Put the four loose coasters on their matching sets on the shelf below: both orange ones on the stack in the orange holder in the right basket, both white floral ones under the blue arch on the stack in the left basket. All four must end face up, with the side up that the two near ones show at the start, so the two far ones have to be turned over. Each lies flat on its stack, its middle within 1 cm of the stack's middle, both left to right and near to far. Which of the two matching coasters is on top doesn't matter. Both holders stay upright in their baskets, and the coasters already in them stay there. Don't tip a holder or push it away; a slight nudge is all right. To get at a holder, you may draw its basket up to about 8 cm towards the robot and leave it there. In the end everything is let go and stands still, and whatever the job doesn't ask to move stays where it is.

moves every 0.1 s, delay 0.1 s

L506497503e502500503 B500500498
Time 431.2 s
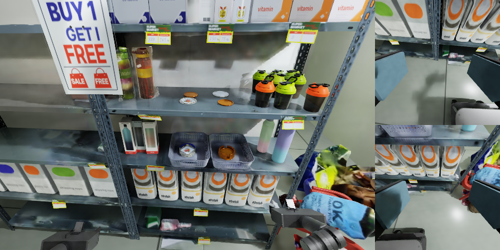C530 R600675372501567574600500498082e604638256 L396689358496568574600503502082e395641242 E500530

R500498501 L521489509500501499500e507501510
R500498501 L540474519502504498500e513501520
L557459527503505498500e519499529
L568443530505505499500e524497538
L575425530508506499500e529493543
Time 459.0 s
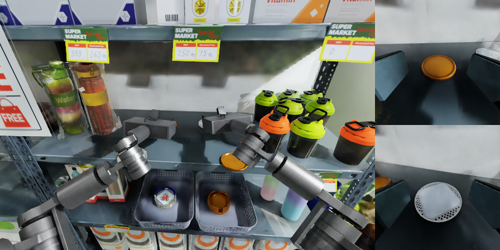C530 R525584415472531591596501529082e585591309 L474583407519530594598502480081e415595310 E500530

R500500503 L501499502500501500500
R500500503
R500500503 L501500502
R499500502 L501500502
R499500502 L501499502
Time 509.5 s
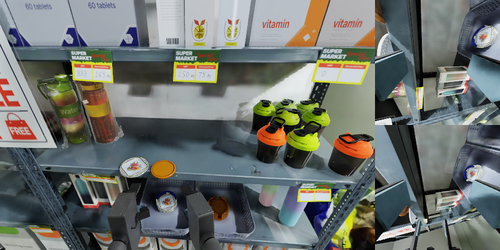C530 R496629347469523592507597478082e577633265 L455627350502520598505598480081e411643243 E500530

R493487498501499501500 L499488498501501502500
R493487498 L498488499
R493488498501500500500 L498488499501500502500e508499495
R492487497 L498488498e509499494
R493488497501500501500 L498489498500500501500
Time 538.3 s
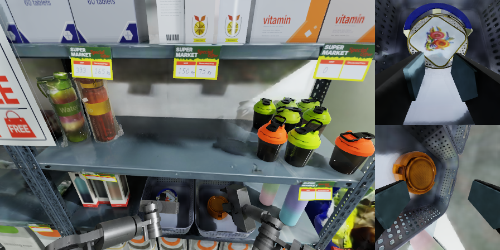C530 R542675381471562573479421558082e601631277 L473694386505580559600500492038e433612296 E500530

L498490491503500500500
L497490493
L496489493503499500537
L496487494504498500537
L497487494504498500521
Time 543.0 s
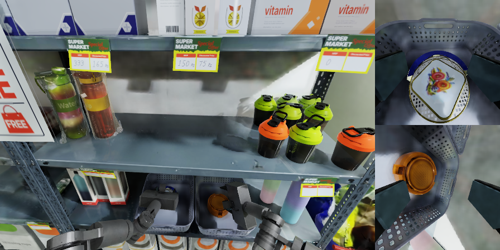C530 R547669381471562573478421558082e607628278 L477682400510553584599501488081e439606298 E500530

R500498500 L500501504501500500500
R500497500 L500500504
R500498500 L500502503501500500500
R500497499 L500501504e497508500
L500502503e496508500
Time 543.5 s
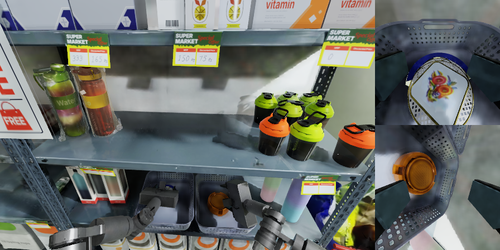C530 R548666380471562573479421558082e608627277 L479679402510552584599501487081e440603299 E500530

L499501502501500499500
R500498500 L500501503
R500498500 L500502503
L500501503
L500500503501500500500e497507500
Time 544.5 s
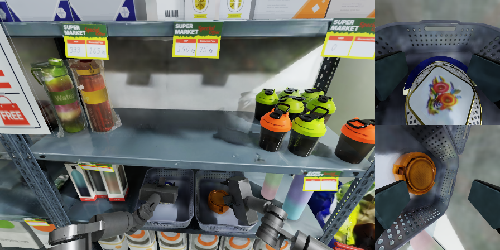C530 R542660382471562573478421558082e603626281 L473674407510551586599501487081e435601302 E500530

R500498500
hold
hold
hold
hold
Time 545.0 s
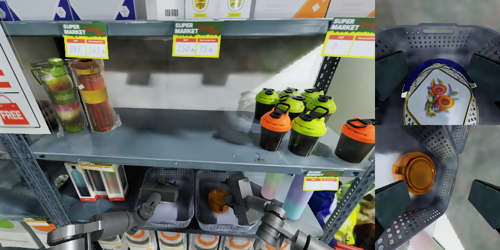C530 R542660382471562573478421558082e603626282 L473673408511550586599501487081e434602303 E500530

hold
L501502500
L501504500
L501504500
L501502501
L502503501
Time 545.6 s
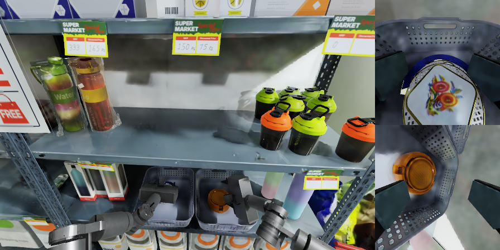C530 R542659382471562573478421558082e603626282 L472675407510551585599501488081e435601302 E500530

L501503500
L501503500
L501502500
L500503500
L500503499
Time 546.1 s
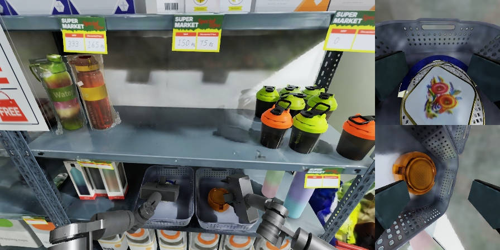C531 R543661380471562573478421558082e604629280 L474677405510550586599500488081e436604300 E500530

L500503499
L500503499
L500504498
L500504498
L500504499
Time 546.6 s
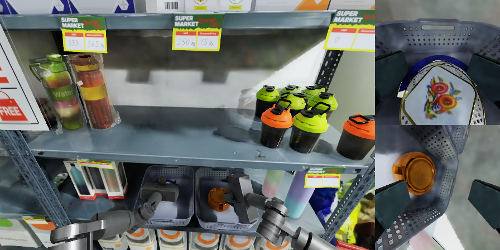C531 R543660380471562573478421558082e604629280 L474676405511549586599500488081e436604300 E500530

L500504499
L500503499
L500502499
L500503498
L500503498
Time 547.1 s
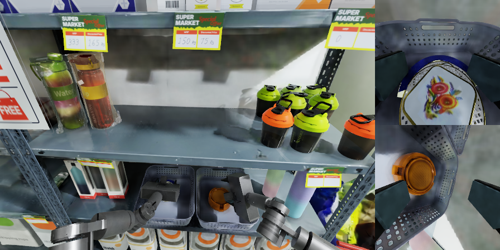C531 R543660380471562573478421558082e604629280 L475676405511549586599500488081e437604300 E500530

L500503499
L500503499
L500502499
L500502499
L499503499
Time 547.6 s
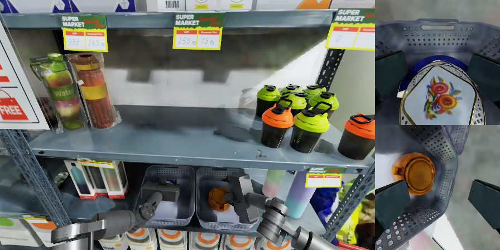C531 R543660380471562573478421558082e604629280 L475676405511549586599500488081e437604300 E500530

L499503498
L500502499
L500503499
L500503499
L500502499
L499503499
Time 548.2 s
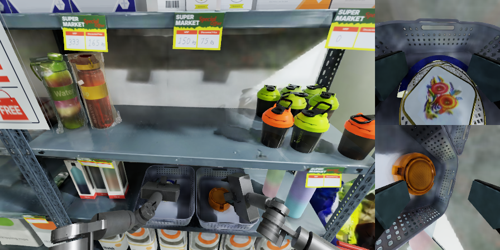C531 R543660380471562573478421558082e604628280 L475676405511549586599500488081e437604300 E500530

L499503494
L499502490
L499502489
L499502490
R500503500 L498503493e509489498
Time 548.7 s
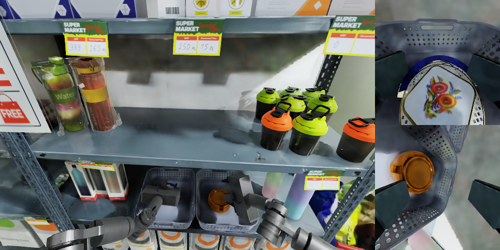C530 R543658383471562573478421558082e604625282 L475675405511549587599501487081e434604301 E500530

R500503500e498491495 L498504493e520475501
L500500500500500500500
L500500500500500500500
R500503500 L495510496
R500503500 L498504499
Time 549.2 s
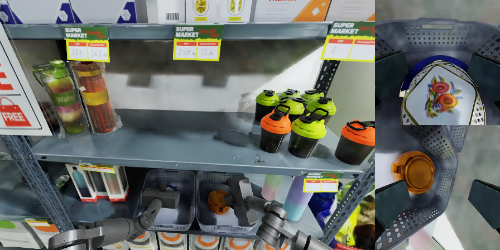C530 R542659382472562573479421558082e602624280 L474676403512549586599499487081e433602300 E500530

R500503500 L499502500
R500502500 L500502499e491511498
L500502499e490511498
L500502499
L499502499
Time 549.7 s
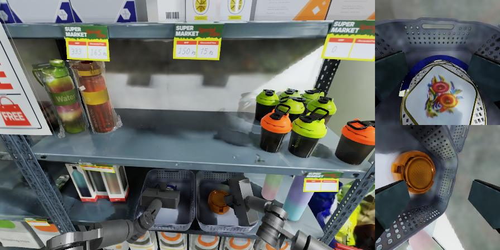C530 R542659382472562573479421558082e602624280 L474675403512549587599499487081e432604300 E500530

L500502499
L499502500
L499502500
L499502499
L499502499
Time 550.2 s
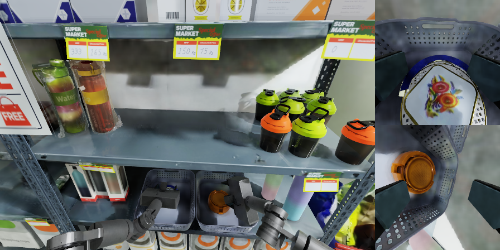C530 R542659382472562573479421558082e602624280 L474675403512549587599499487081e432603300 E500530

L499502499
L499502499
L499502499
L499502499
L500502499
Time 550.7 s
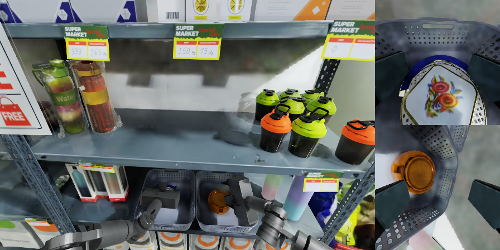C530 R542659382472562573479421558082e602624280 L474675403512549587599499487081e431604300 E500530

L500502500
L499502500
L499502499
L499502499
L499502499
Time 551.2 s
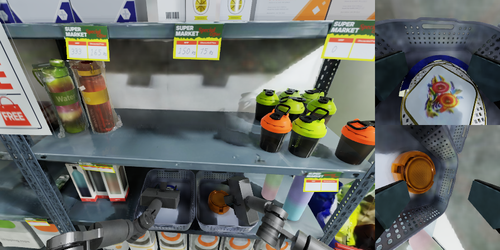C530 R542659382472562573479421558082e602624280 L474675403512549587599499487081e432604300 E500530

L500502499
L499502499
L499502500
L499502499
L499501499
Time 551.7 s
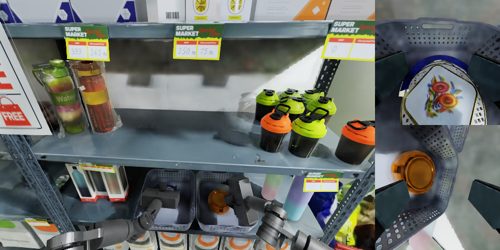C530 R542659382472562573479421558082e602624280 L474675403512549587599499487081e432603300 E500530

L500503499
L499502500
L499501500
L499502499
L500502499
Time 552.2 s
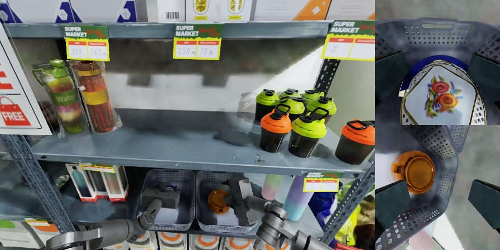C530 R542659382472562573479421558082e602624280 L474675403512549586599499487081e432604300 E500530

L499502499
L499502499
L499502499
L500502499
L500502499
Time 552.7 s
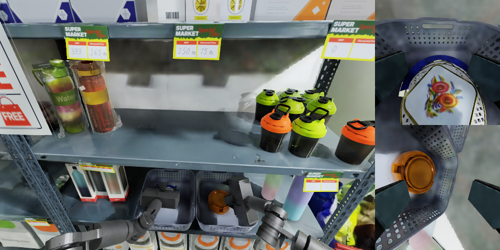C530 R542659382472562573479421558082e602624280 L474675403512549587599499487081e431604300 E500530

L499502500
L499502500
hold
L499502499
L499502499
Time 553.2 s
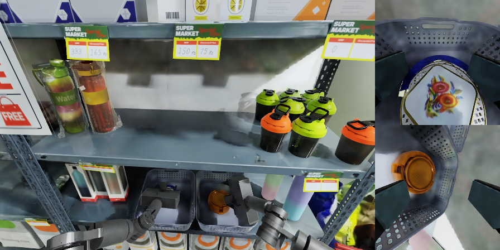C530 R542659382472562573479421558082e602624280 L474675403512549587599499487081e432603300 E500530

L499502499
L500502499
L500502499
L499502499
L499502500
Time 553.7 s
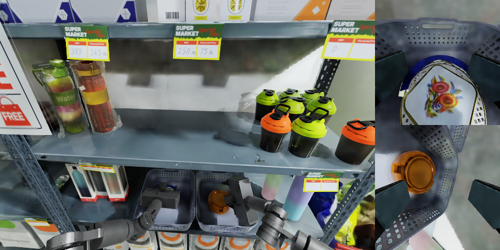C530 R542659382472562573479421558082e602624280 L474675403512549587599499487081e432604300 E500530

L499502499
hold
L499503499
L500502500
hold
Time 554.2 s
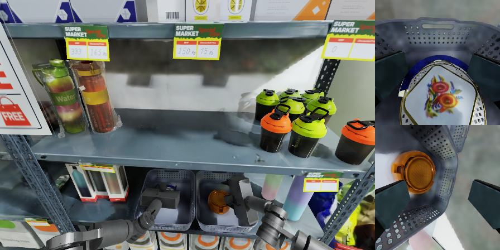C530 R542659382472562573479421558082e602624280 L474675403512549587599499487081e432604300 E500530

L499502499
L499502499e496504499
L499502499
L500502499
L499502499
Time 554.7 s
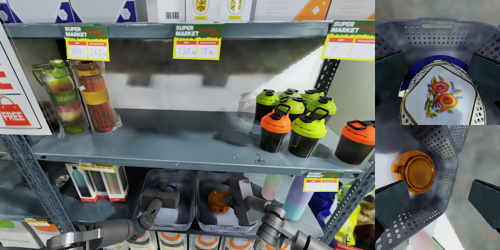C530 R542659382472562573479421558082e602624280 L474675403512549587599499487081e432604300 E500530

L499502499
L499502499
L499502499
L499502499
L499502499
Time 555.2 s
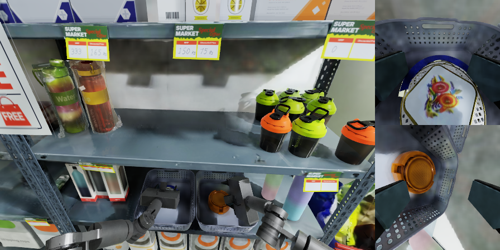C530 R542659382472562573479421558082e602624280 L474675403512549587599499487081e431604300 E500530

L499502500
L499502500
L500502499
L500502499
L499502499
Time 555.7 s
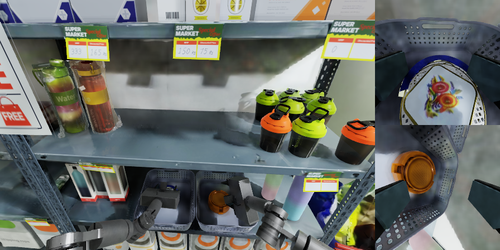C530 R542659382472562573479421558082e602624280 L474675403512549587599499487081e432604300 E500530

L499502499
L499502499
L499502499
L500502499
L500502500
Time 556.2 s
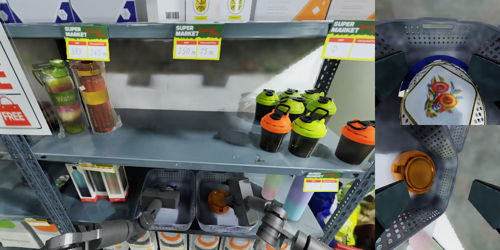C530 R542659382472562573479421558082e602624280 L474675403512549587599499487081e431604300 E500530

L499502500
L499502499
L499502499
L499502499
L499502499
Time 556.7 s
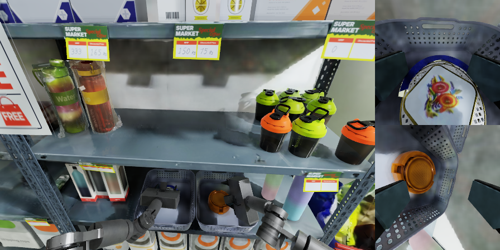C530 R542659382472562573479421558082e602624280 L474675403512549587599499487081e432604300 E500530

L499502499
L500502499
L500502499
L499502499
L499502499
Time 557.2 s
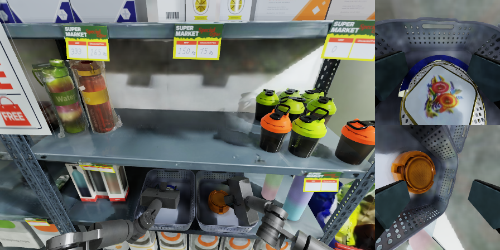C530 R542659382472562573479421558082e602624280 L474675403512549587599499487081e431604300 E500530

L500502499
L499502499
L499502500
L500503500e504498500
L499502499
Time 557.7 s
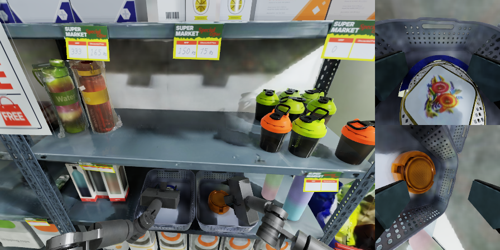C530 R542659382472562573479421558082e602624280 L474675403512549587599499487081e431604300 E500530

hold
L499502499
L499502500
R499498494 L499496499
R499497489 L500490498
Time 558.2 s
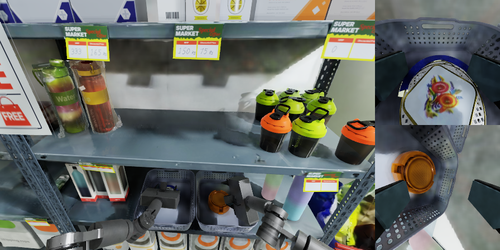C530 R542658381472562573479421558082e602624279 L474675403512549586599500486081e431605300 E500530

R499497490 L500492497
R499497489 L500494493499500500500
R499497489 L500496489498500500500e491521483
R499497489 L501497488497500500500e495519483
R499497490 L498500488497499500500
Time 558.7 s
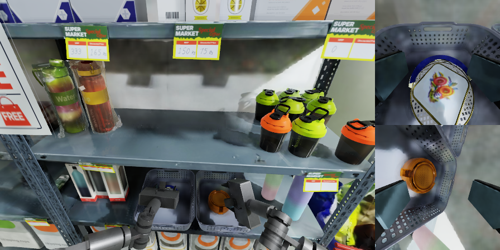C530 R541656376471562574479421558082e603626276 L473672399511551585599501487081e422614295 E500530

R499498491 L501498490498500500500
R500498491 L500498491
R500498492 L500498493498500500500
R499498493 L500499493
R499499494e496504493 L500497494499500501500
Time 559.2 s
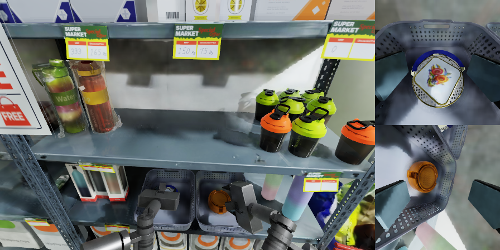C530 R541654371471562573479421558082e603627274 L474670394511554583599500487081e420618291 E500530

R500499495e496504494 L500498494
R499499495 L501498495
R500499495 L500499496499501500500
R500499496 L500499496
R500500497 L500499496e502504495
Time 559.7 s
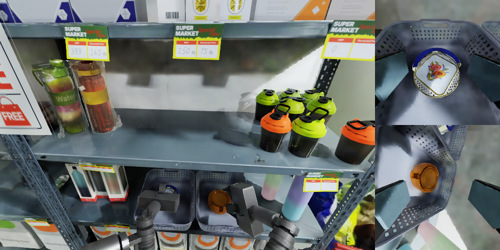C530 R540654368472562573479421558082e603629271 L474669392511556582599500486081e419620289 E500530

R500500498 L500500497499500500500e503503495
R499500497 L499500498
R500499497 L500499498
R500500498 L500500497
R500500498 L500499497499500501500
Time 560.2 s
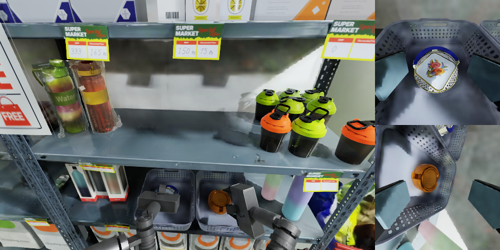C530 R540653367471562573479421558082e603629271 L474668390511556582599500486081e419621288 E500530

R500499497 L500499498
R500500497 L500499498
R500500498 L500499498
R500500498 L501499498
R499500497 L500500498
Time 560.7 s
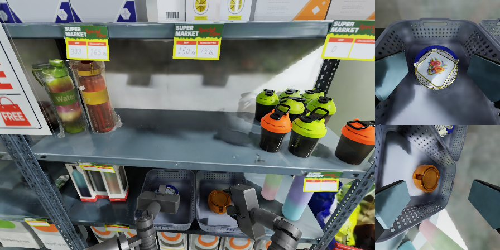C530 R540653366471562573479421558082e603629270 L474668389511557581599501486081e419622287 E500530

R500500497 L500500497499500500500
R500499498 L500499497
R500500498 L500499498
hold
hold
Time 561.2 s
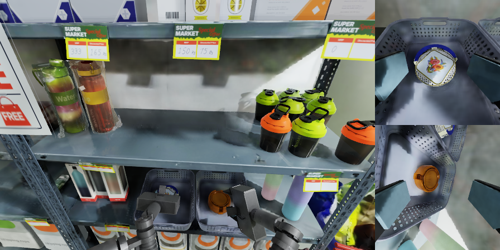C530 R540652365471562573479421558082e603630270 L474667387511558581599501486081e419622287 E500530

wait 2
B505500500
B509499500
B514499500
B517499500
B518498500
B518498500
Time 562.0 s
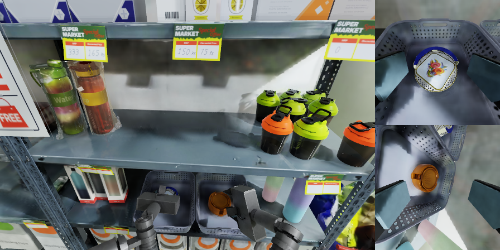C531 R543654368471562573479421558082e607631274 L477669391510558581599501487081e423624289 E500530

B518498500
B517498500
B517498500
B517498500
B517498500
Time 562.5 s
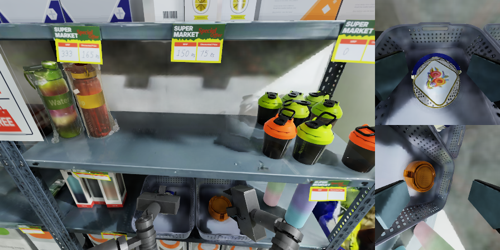C530 R541656365471562573479421558082e605633270 L475671388510558581599501487081e421626287 E500530

B518498500
B518498500
B518498500
B518498500
B517498500
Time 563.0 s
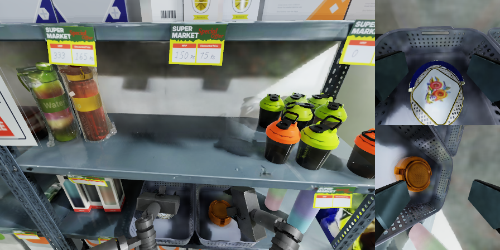C530 R543653367470562573478421558082e607630272 L477668389509558581599501488081e423623287 E500530

B517499500
B512499500
B508499500
hold
hold
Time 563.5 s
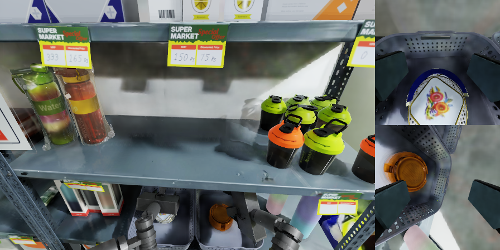C531 R541657365471562573479421558082e604634270 L475672388510558581599501487081e420626287 E500530

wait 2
L501504505498500500494
L502507510496500500494
L502507512496499501489
L502505512497499501489
L502506512497500500489
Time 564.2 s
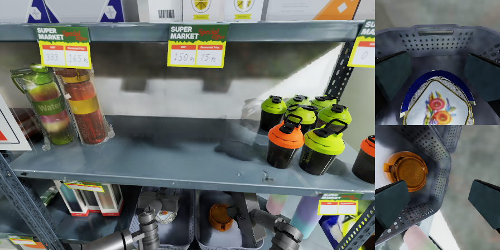C531 R541657365471562573479421558082e604634270 L475676391509563577599502487069e424623291 E500530

L502507512497500500489
L502507511497499500489
L502508507498499500489
L501509505499500500489
L500509502499500500489
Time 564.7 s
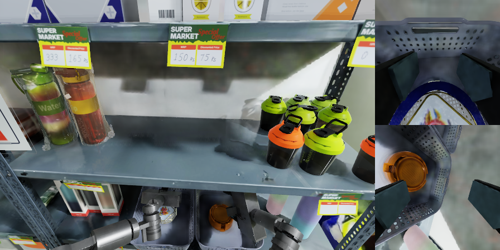C531 R541657365471562573479421558082e604634270 L476681396509567574599501488049e429615296 E500530

L499510500500500501489
L500507498500500500489
L498505496500500500490
L499503495500500500494
L499502494
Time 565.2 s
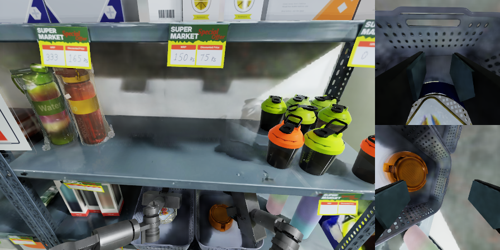C531 R541657365471562573479421558082e604634270 L477683396509566574599500488031e430614296 E500530

L499501493
L499500493
L499501494
L499501494
L499501494
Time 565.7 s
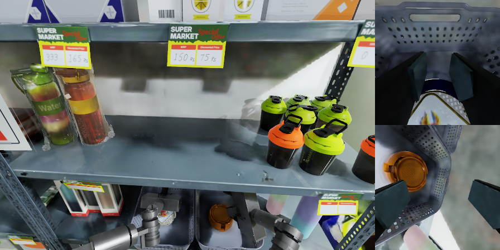C531 R541657365471562573479421558082e604634270 L476683393509566574599500488030e428618294 E500530

L499501495
L500501497
L500501499
L500494500
L500489500
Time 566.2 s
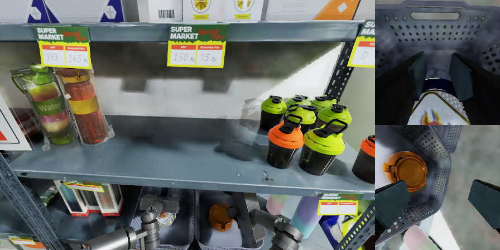C531 R541657365471562573479421558082e604634270 L475682391509566574599500488030e426620292 E500530

L500487500
L500489500
L500494495499500500500
L499497491498500500500
L499499488497501500500e492505498
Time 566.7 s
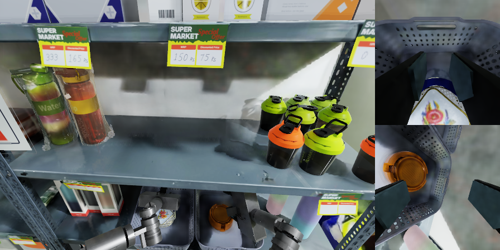C531 R541657365471562573479421558082e604634270 L475677390509567573599500488030e424622291 E500530

L499500487e492505497
L498501487498501501500
L498502486497500501500
L499501486497500500500
L500501486497501500500
